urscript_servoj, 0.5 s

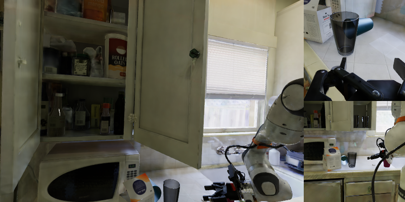R joints -25 16 -7 -139 106 116 25, 549 -121 286, 79 52 -33, 55 -84 -1, 88. Camera 90 512 746, 84 -55 -1, -55 -84 4
servoj([-0.4424, 0.2828, -0.1210, -2.4298, 1.8481, 2.0206, 0.4341])
rq_move(0)

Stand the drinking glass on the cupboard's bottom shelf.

servoj([-0.4080, 0.3632, -0.0799, -2.3495, 1.7963, 1.9622, 0.4340])
rq_move(1)
